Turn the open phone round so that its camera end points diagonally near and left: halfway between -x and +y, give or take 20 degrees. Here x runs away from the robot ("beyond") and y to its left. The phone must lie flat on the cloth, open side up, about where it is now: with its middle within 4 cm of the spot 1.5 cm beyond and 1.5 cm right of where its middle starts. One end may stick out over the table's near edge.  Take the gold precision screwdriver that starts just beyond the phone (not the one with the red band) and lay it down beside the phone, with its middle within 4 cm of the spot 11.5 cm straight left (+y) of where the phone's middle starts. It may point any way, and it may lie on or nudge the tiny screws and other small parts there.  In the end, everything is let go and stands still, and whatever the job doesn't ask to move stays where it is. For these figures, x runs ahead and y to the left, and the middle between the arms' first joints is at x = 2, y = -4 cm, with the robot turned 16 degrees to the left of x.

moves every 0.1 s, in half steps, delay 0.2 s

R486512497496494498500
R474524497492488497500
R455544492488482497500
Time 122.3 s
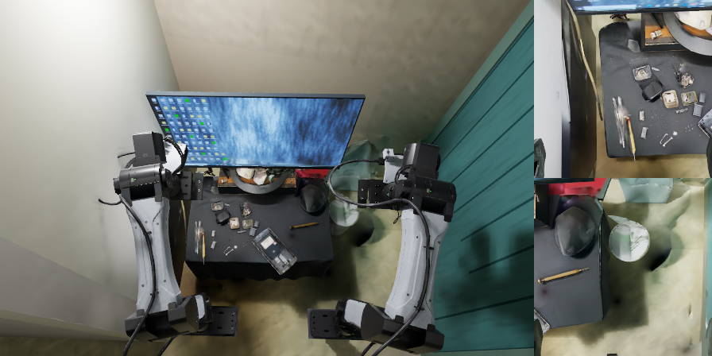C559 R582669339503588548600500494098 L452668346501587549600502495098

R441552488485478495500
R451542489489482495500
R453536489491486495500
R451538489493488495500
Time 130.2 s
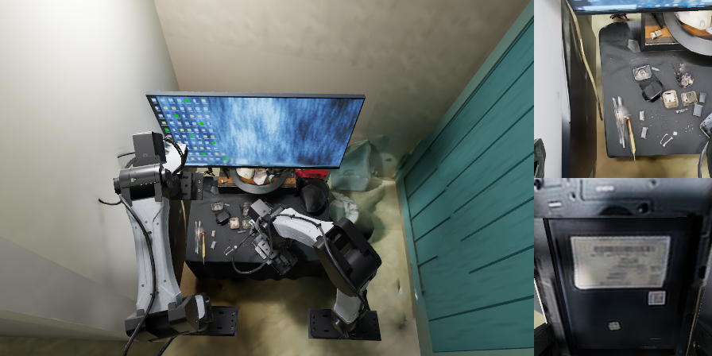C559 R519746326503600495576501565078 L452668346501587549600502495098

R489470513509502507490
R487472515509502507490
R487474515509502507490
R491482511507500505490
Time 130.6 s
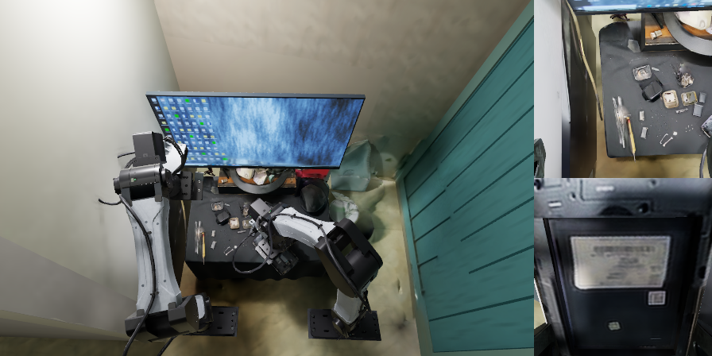C559 R519744326503600495576501565078 L452668346501587549600502495098

R496494504
hold
hold
hold
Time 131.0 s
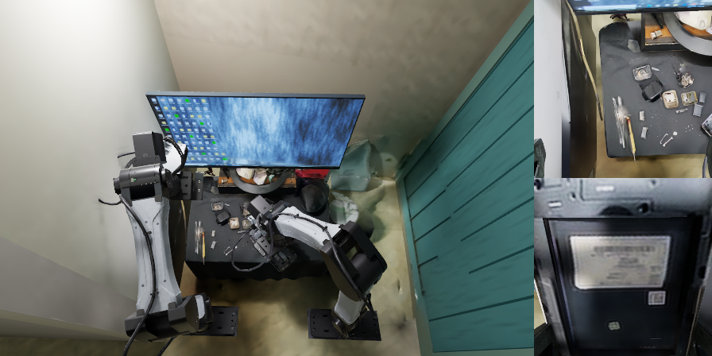C559 R517741327500600499576501565078 L452668346501587549600502495098

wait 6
R510502497500512500490
R519502492500524500490
R527502487500540500490
R531498487500552500490
R521496494502568502490
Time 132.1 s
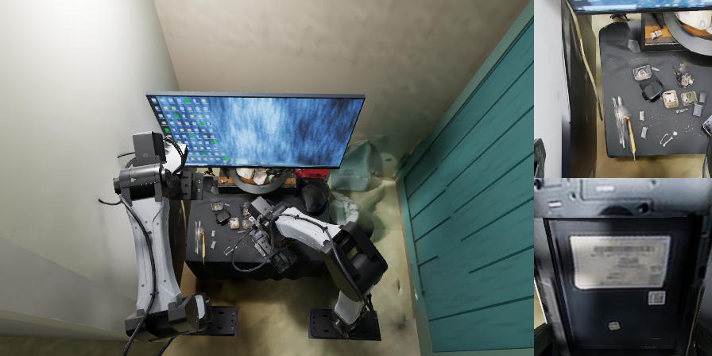C559 R518742326501600498579501562078 L452668346501587549600502495098

R514498501502582502490
R509500505500602500490
R507500505500618500490
R507500505500630500490
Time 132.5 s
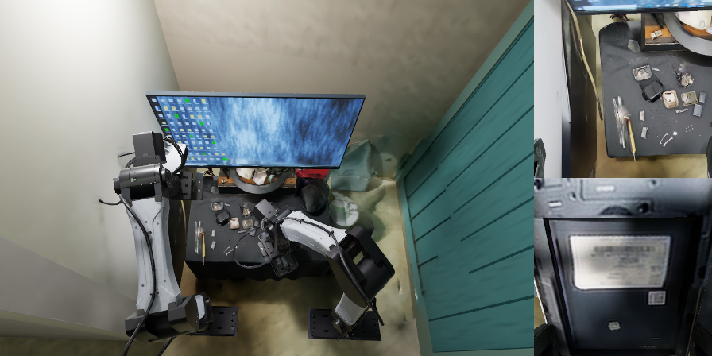C559 R521741324500600499593500536078 L452668346501587549600502495098

R505500506500636500490
R505500506500638500490
R505500506500640500490
R505500506500630500490
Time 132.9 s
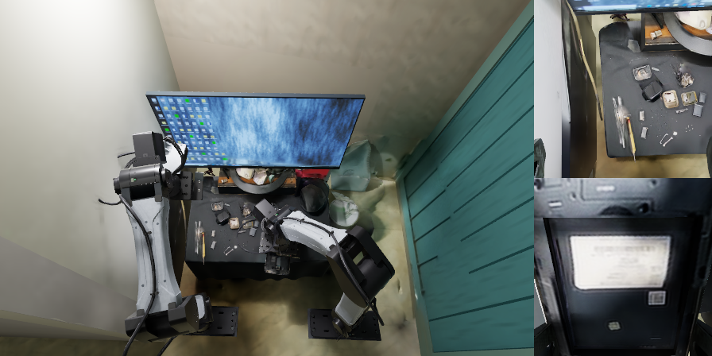C559 R521741324500600499598500479078 L452668346501587549600502495098

R505500506500620500490
R505506506500602500490
R507512505500588500490
R507520505500564500490
